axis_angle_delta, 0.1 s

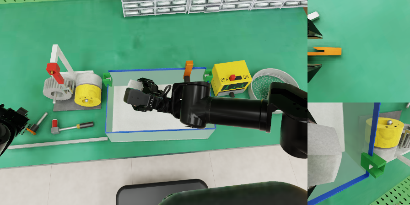R 553 84 92, 60 51 -61, 80 -34 49, 86. L 477 546 68, 27 42 -86, 84 -54 0, 43. Camera 151 58 862, 41 -4 -91, -10 -99 0

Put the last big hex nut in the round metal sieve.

right position: 0.2 -0.1 0.2; rotation: 0.29 -0.43 -0.86 0.3; gripper: 4.5
left position: 0.0 0.0 0.0; gripper: 4.4
